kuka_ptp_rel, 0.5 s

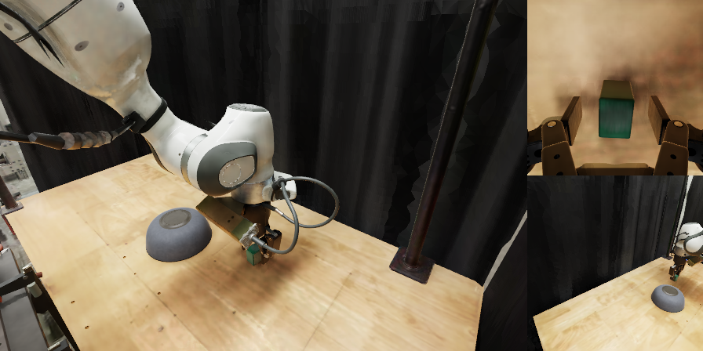R joints -34 43 19 -109 -24 147 -1, 597 -158 23, 0 1 -100, 1 -100 -1, 63. Camera 296 -504 489, 61 63 -49, 71 -70 -2

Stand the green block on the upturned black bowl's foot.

PTP_REL {A1 -0.08, A2 -0.03, A3 0.07, A4 0.01, A5 -0.04, A6 -0.05, A7 0.01}
GRIP(62.3)
